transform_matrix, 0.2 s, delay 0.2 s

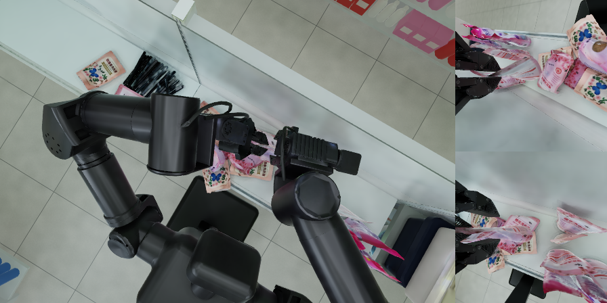R 391 7 289, 7 12 -99, -95 -29 -10, 44. L 372 48 313, 21 -50 -84, 95 29 6, 10. Camera 265 93 989, 7 4 -100, 51 -86 0
right matrix: 0.300 -0.952 0.066 0.391 -0.949 -0.290 0.123 0.007 -0.098 -0.099 -0.990 0.289; gripper: 0.044
left matrix: -0.213 0.954 0.211 0.372 0.813 0.293 -0.503 0.048 -0.541 0.065 -0.838 0.313; gripper: 0.010

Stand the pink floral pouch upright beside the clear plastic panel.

right matrix: 0.299 -0.952 0.063 0.390 -0.949 -0.290 0.124 0.007 -0.099 -0.097 -0.990 0.289; gripper: 0.000
left matrix: -0.214 0.954 0.212 0.372 0.813 0.294 -0.502 0.048 -0.541 0.065 -0.838 0.313; gripper: 0.000
